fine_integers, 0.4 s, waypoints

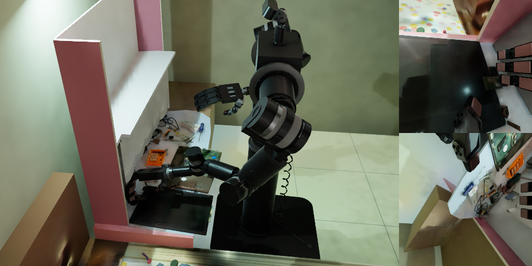R 274 -423 177, 31 67 -67, 94 -34 9, 117, tips -36 86 166, 67 209 226, 63 236 201, 63 256 169. L 556 204 34, 34 -53 -77, -70 -69 17, 89, tips -29 -95 161, 10 -186 190, -4 -213 169, -4 -230 138. Camera 117 1550 1361, 12 -82 -56, -99 -14 0
27406,-42328,17745,-20633,-15167,-9922,11700,-3555,8575,16573,6738,20911,22575,6317,23613,20058,6271,25604,16894,55634,20365,3421,24562,-9456,7631,8852,-2894,-9463,16110,960,-18634,19038,-378,-21253,16852,-371,-23010,13794

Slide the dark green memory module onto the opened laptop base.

27406,-42324,17748,-20631,-15180,-9928,11688,-3490,8622,16532,6725,20908,22573,6300,23608,20055,6259,25601,16892,55245,20351,3495,24632,-9502,7594,8827,-2914,-9445,16131,965,-18674,19070,-331,-21289,16873,-330,-23042,13810
